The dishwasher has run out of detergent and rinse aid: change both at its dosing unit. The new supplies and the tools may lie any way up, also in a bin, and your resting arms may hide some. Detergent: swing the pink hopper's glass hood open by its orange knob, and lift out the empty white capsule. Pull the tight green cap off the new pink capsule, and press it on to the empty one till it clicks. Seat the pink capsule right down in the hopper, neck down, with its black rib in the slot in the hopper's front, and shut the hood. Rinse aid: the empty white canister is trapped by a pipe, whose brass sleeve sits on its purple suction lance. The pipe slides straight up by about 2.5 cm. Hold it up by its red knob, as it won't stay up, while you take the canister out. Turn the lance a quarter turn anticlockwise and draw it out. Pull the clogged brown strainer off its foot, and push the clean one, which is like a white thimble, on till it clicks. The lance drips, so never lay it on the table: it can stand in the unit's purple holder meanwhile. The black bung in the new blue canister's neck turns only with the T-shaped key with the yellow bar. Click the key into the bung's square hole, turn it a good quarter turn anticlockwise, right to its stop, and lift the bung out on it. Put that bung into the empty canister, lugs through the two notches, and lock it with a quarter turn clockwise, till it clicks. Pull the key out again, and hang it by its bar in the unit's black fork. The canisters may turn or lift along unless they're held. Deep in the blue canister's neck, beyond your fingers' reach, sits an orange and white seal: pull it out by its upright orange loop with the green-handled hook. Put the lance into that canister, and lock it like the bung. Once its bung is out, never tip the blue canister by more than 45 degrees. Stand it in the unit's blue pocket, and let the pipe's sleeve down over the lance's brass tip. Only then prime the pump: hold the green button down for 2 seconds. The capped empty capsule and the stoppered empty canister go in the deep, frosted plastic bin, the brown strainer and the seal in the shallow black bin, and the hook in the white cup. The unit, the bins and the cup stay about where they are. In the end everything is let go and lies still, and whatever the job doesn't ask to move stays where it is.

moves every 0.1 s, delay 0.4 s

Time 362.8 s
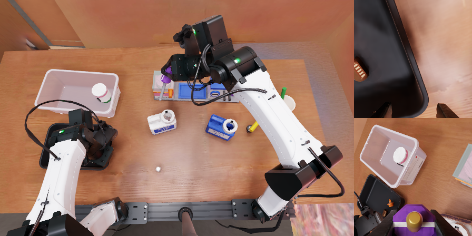C569 R489623336429563532570559540026 L432679281493600497591505458036

L551503492495531514505
L554502495496531512505
L557499500497532510500
L559498500497532509500
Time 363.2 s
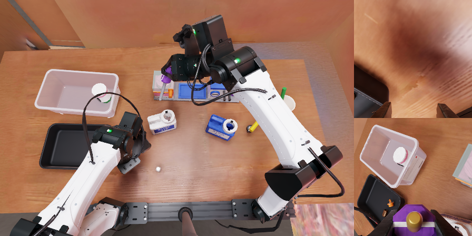C569 R489623336429563532570559540027 L451678276477597494559508420036

L555498499497531508500
L551499499497530507500
L529507503499520504500
L509515507501511501500
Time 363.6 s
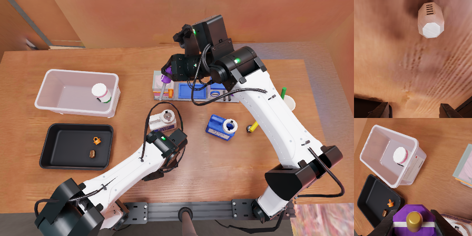C569 R489623336429563532570559540027 L469682271461592496519504402041

L500510508502505500500
L495504505501502502500
L498499505
L499499505
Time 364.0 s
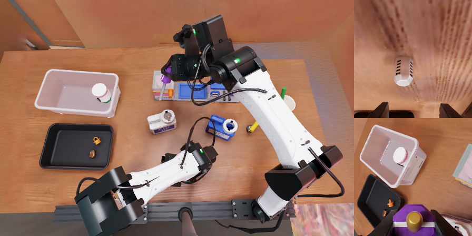C569 R489623336429563532570559540027 L483685269454589503490499401041

L499499504
L499499504
L499499504
L499499504
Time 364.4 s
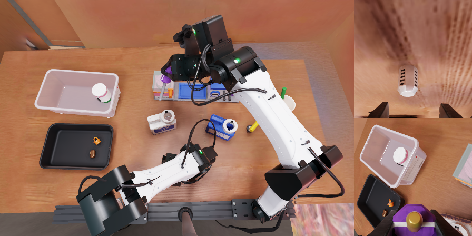C569 R489623336429563532570559540027 L482687270453588505487498401041

L499499504
L500499504
L500499503
L501499502
L501499501
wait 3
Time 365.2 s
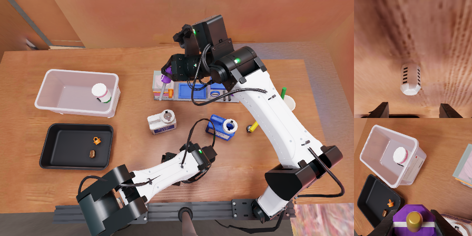C569 R489623336429563532570559540027 L482687270453588505487499401041

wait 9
L501503501501508499500
L501506501501516498500
L496510500500521499500
L492510499500523501500
L489512501499517502500
L486515502498511503500
L487514502498506503500
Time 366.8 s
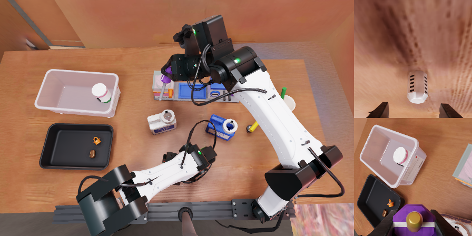C569 R489623336429563532570559540027 L483689272455589510481501402041

L487512501498504503500
L490508499498503502500
L492505497498502502500
L493503497498501502500
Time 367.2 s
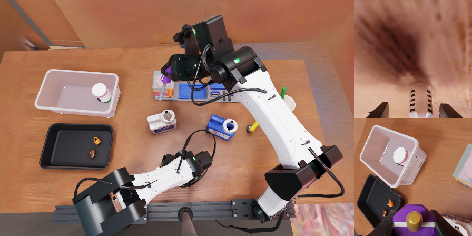C569 R489623336429563532570559540027 L481694272457589517466502406041

L493503496499501503500
L493503496499501502500
L494503496
L495503496
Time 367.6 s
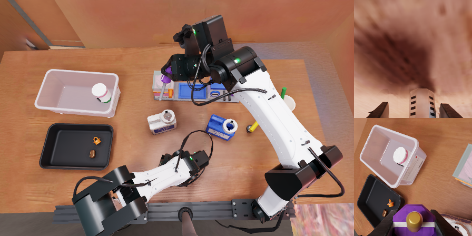C569 R489623336429563532570559540027 L479696273457589517465501406041

L496502497
L496502497
L496502497
L496502497
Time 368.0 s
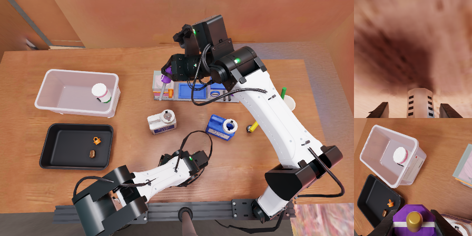C569 R489623336429563532570559540027 L479696273457589517465501406041

L496502497
L497502498
L498501499
hold
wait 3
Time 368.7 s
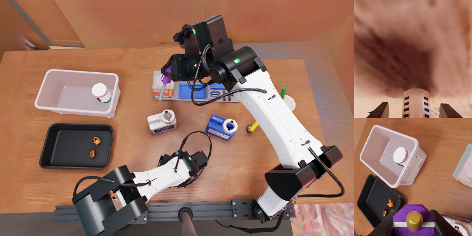C569 R489623336429563532570559540027 L478697272456588517465500406041

R500504495489502504490 L500500499500500501460
R499510491479504508490 L500500500500500500460
R497514486469505512490 L500500500500500500481
R495518484464505514490 L500500500500500500481
R493521482461505515490 L500500500500500500481
R492523482459505515490
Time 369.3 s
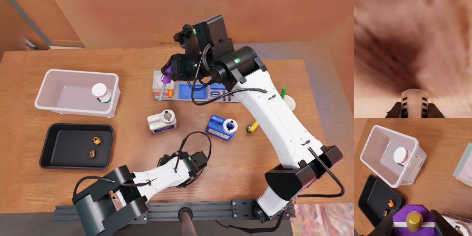C569 R489623335428562530569562537027 L477697272456588517464500407019

R491523482459504516490 L504484502501500498490
R491520483459504516490 L507468504503499496490
R493515486469503511490 L505458507508497489490
R494508490479501507490 L506455512514494481490
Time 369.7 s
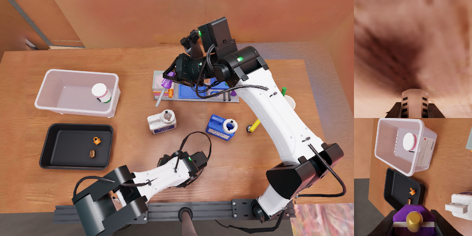C569 R489627331422560517562578512027 L477697272456588517464500407020

R494504495488500505490 L500453517520490475490
R495504497493499503490 L495455519524487472490
R497506498494499502490 L492456520526485470490
R497506498495499501490 L492455520526485470490
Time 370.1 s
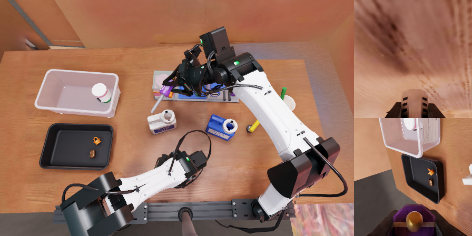C569 R488632327415553503551584482027 L477689272460589519465504406020

R497506499496499501490 L492454520526484469490
R497506499496499501490 L492454520525484468490
R497506499496498501490 L491455519525484468490
R497506499496498501490 L490455518524485468490
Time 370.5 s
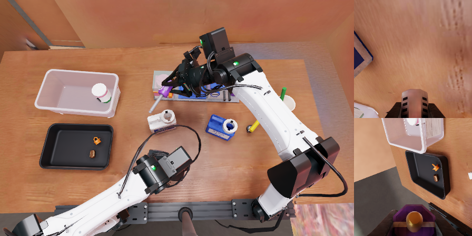C569 R488631327414551502549584478027 L476674279487591540482537409020

R497505499496499501490 L490456517524485468490
R498506499496499501490 L491456517524486468490
R498506499496499501490 L491457516523487468490
R498506499496499501490 L491459516521487468490
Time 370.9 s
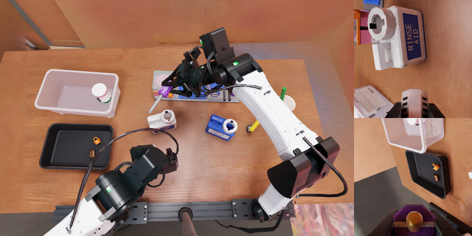C569 R488631327414551501549584477027 L475657286511574566515565425020

R497505499497499501490 L498471520514490476490
R498505499497499501490 L506483523508494484490
R498505499497499501490 L506496516501497492490
R498504499497499501490 L504504507498499496490
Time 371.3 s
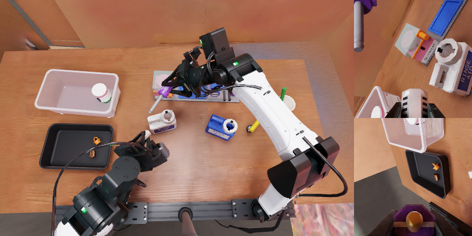C569 R488631327414551501549584477027 L473640293522542588551572453020

R498504499497499501490 L502501501499500496490
R498504499497499501490 L502499500499501496490
R498504499497498501490 L502499500499501497490
R498504499497498501490 L502498500500501497490
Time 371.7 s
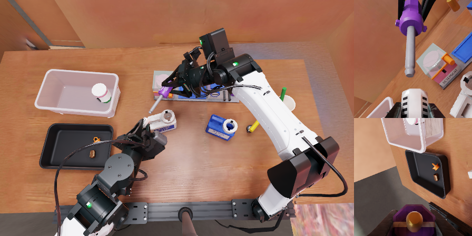C569 R488632327414551501549584477027 L473634300521528594564568465020

R497503499497499501490 L502498500500501497490
R498503499497499501490 L502498500500501497490
R498504499497499501490 L503498500500501497490
R498504500497499501490 L503499500500501497490
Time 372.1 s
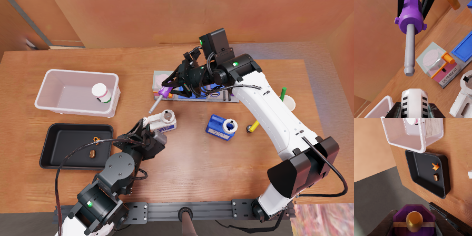C569 R488632327414551501549584477027 L473634300520529594565568465020

R498504499497499501490 L503499500500501497490
R498504499497499501490 L503499499499501497490
R498504499497499501490 L503499499499501497490
R498504499497499501490 L503499499499501497490
R498504499497499501490 L503498499499501497490
R498504500497499501490 L503498499499501497490
R498504500 L503498500499501497490
R498504501 L503498500499501497490
R499505501 L503498499499501497490
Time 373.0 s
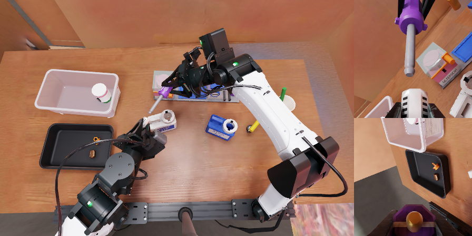C569 R487632326414550501549584477027 L473634300520528594565568465020

R499505502 L503498499500501497490
R499505502 L503498499500501497490
R499505502 L502498499500501497490
R499505502 L502498499500501497490
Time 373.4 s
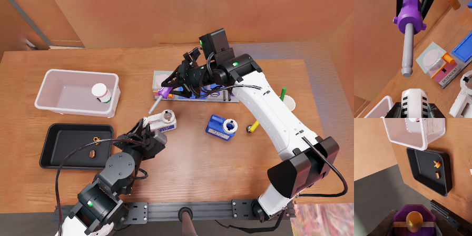C569 R487631326413549500548584476027 L473635300520529594565568465020

R499505502 L502498499500501497490
R499505502 L502498499500501497490
R499505502 L503498499500501497490
R499502501 L503498499500501497490
L502498499500501497490
L502498499500501497490
L503498499500501497490
R497501497501499499490 L501499499500500498490
R494502493501498497490 L499500500500500500490
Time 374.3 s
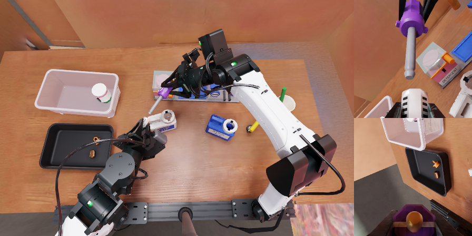C569 R487633326413550499548584475027 L473635300520529594565568465020

R494503492501497497490
R495503492502497497490
R495501495503498498490
R496500497503498498490
R499499499502499499490
R502498500501500500490
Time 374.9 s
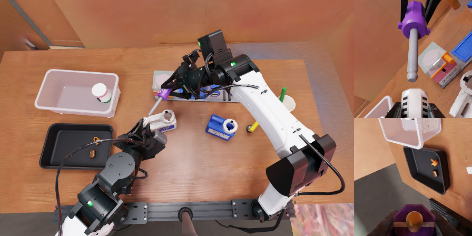C569 R487634325414551498550583474027 L473635300520529594565568465020

R501498500
R500498499
R500498499
R499498499
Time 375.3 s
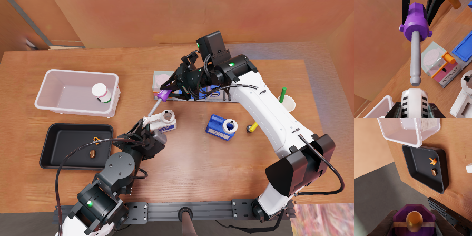C569 R486634325414551497550583474027 L473635300520529594565568466020

R499498498
R499498498
R500498499
R500498499
R499498498
R499498499
R500498499
R500498498
R499498498
R500498499
R500498499
R499498499
R500498499
R499498498
R500498499
R500498498
R499498499
R499498499
R499498498
R500498498
R500498498
R495499495
R491499491502499498490
R490500488501498497490
R491500486500498497490
R492499486500498497490
R493499487501499497490
R492496481499497499490 L509489501503503497490
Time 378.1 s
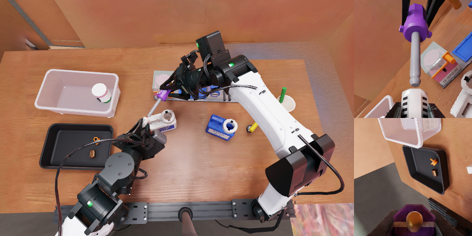C569 R486634324414551497550583475027 L473635300520529594565568466020

R492494477497495500490 L517478503506506494490
R491493472495493501490 L516479503506506494490
R489493468495491502490 L513481501505505495490
R486491463495490503490 L509485500504504496490
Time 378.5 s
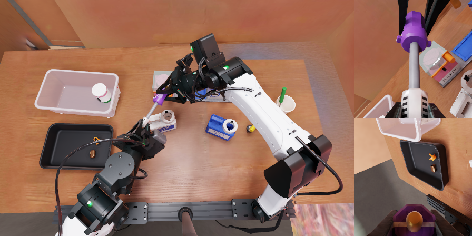C569 R483635322415552494552582475027 L473635300520529594565568465020

R484490457493488504490 L506489500504503496490
R484490458493488504490 L500496499501501499490
R484490459494488504490 L495502498499499501490
R486490463495489504490 L497501499
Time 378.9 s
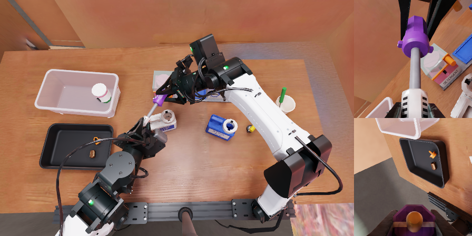C569 R483635321415552493552581473027 L474634301520528594566567466020

R489490469495490505490
R493490479497493504490 L499499502
R497491489500496503490 L499499502
R500493498503499502490 L499499502
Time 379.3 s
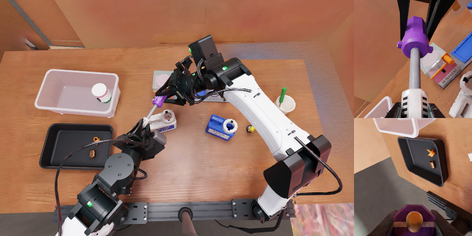C569 R483635320415553492553580472027 L473635300521528594565567465020

R503495506505501500490 L499499502
R503495505505501500490 L499499502
R501495502505500500490
R502495502504500500490
R502495501504500500490
R502495501504500500490
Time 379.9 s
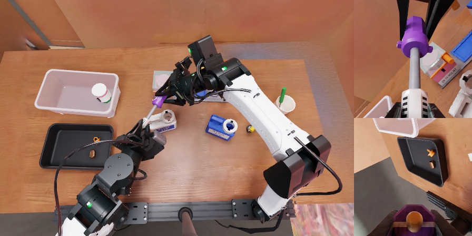C569 R483635320415553492553580472027 L473635300521528594565567465020

R501495501504500500490
R501495501504500500490
R502495501504500500490
R501495501504500500490
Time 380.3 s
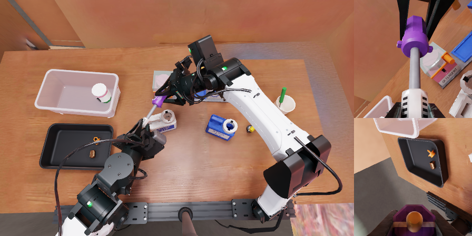C569 R483635320415553493553581473027 L473635300521528594565567465020

R501495501504500500490
R501495501504500500490
R502495501504500500490
R502495501504500500490
R501495501503500500490
R501495501503500500490
R502495501503500500490
R501495501503500500490
R501495501503500500490
R501495501503500500490
R501495501503500500490
R501495500503500500490
R501495501
R501495500
R501495500
R501495501
R501495500 L500499500500500500526
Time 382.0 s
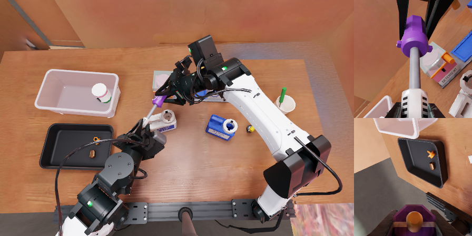C569 R483635320415553493553581474027 L473635300521529594565567465020

R501495501 L500499500500500500526
R501495500 L500499500500500500520
R501495500
R501495500
R501494500
R501495500
R501494500
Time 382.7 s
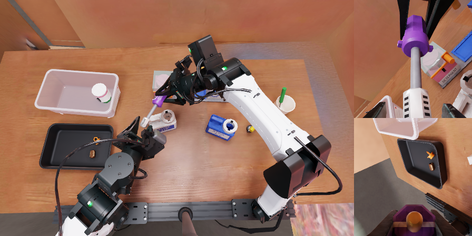C569 R483635320416553493553581474027 L473635300520529594565567465045

R501494500
R501494500
R501494500 L498490484500500499500
R501494500 L497483469501501498500
R500494499 L505487475498507496500
R500495499 L512495490494512494500
R524492502501504500490 L529515510486523496500
R547490506501508500490 L547528520481534496500
R567489503501511500490 L559537522478544496500
R570488498502511500490 L564540515477549494500
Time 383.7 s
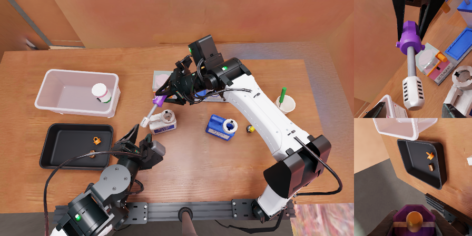C569 R483636321416553493553581474027 L473631293524530592563568461045

R567491488501510501490 L565533511477551492500
R564494484501509501490 L565526509479551490500
R563497479500510501490 L562520510480549489500
R561498476501510502490 L559517510481548488500
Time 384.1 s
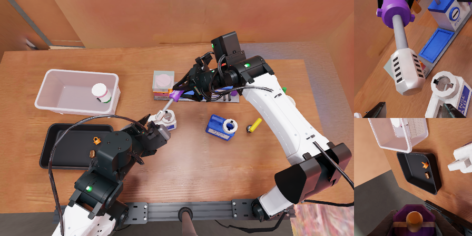C569 R499634324417555504551580468027 L481642304543548576552556435045

R558500469501511502490 L557514513482547487500
R556502465501511503490 L555513515483545486500
R551505459501513503490 L553511515486542484500
R548508456502514504490 L551510516490538483500
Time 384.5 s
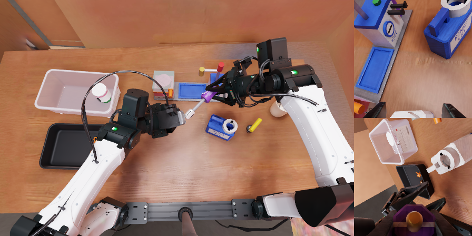C569 R524632321419556517547579460027 L499656312570564532518528405045

R527506468502508503490 L548509504497528483500
R508503484502501503490 L544510496503517484500
R496503494501497504490 L529500489502508489500
R496505495498498504490 L517494491499504492500
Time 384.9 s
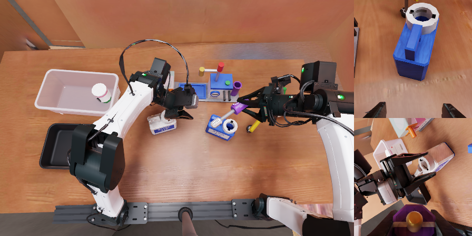C569 R546632310424556533538579452027 L514665320575563481479496402045

R496505495497498504490 L507495493497502494500
R496505496497499504490 L505496495497501495500
R496504497498499504490 L505496496497501495500
R496505497497499504490 L504497495496501495500
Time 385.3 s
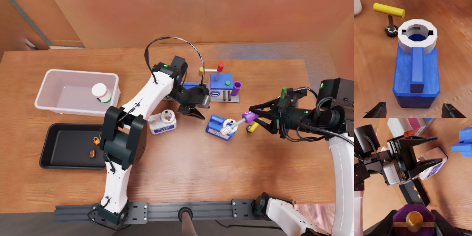C569 R551632305426555539536581454027 L525669320576557467460500408045

R496505497497499504490 L504497496497501495500
R496505497497499503490 L504497496497501495500
R496505497497499503490 L504497496497500495500
R497505497497499503490 L505497496496500495500
R497505497497499503490 L504497494496500496500
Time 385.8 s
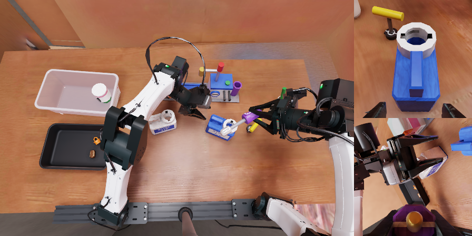C569 R551632305426555538536581454027 L525669320576556467460501409045

R496505497497499503490 L504497494495500496500
R497505497497499503490 L503497494495500496500
R497505497497499503490 L503497494495500496500
R497505497497499503490 L504497494495500496500
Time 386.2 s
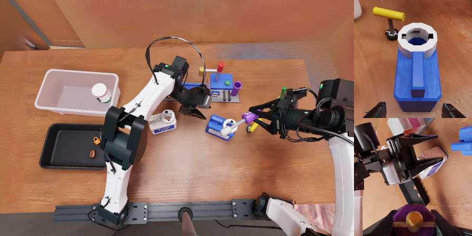C569 R551632305426555538536581454027 L526669320576556467459502409045

R496505497497499504490 L504497494495500496500
R496505497497500504490 L503497494495500496500
R497504497497500503490 L503497494495500496500
R497503498498500503490 L504497494495500496500
R497503498498500503490 L504497494495500496500
R497502498498500503490 L504497494495500496500
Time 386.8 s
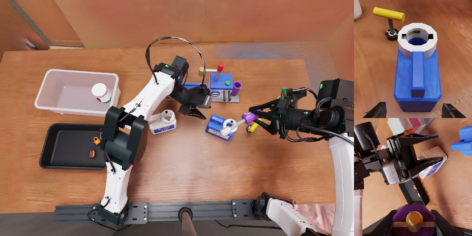C569 R551632305425554538536581454027 L526669320576556467459502409045

R498502498498500503490 L503497494495500496500
R498502498498500503490 L503497494495500496500
R498502498498500503490 L503497494495500496500
R497502498498500502490 L504497494495500496500
R497502498498500502490 L504497494496500496500
R497502498 L503499495496500497500
R498502498 L502499495496500497500
R498502498 L502499495496500498500
R497502498 L507504489493501497500
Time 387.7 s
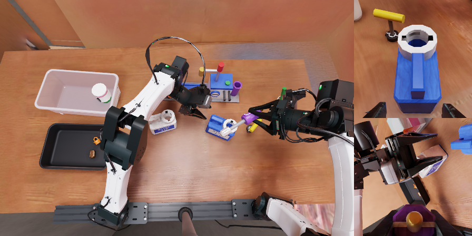C569 R551633305425554538535581453027 L526669320577555467459502409045

R497502498 L512509483491501496500
R498502498 L517507480491501495500
R498502498 L520504477491501495500
R497502498 L518505480493500498500
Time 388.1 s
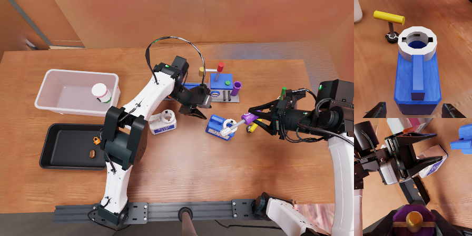C569 R551633305425554538535581453027 L526668320577554467459502409045

R498502499 L515508482494499500500
R497502498 L512506484494499501500
R497502498 L510503485494499501500
R498502498 L506499489496499501500
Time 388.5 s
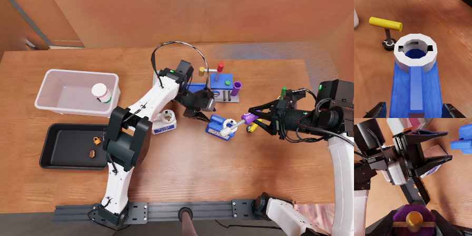C569 R551633305425554538535581453027 L531671317579551465458503409045

R498502498 L502499490496499501500
R497502499 L500499496498499501500
R497502499 L500500501500499501500
R498502498
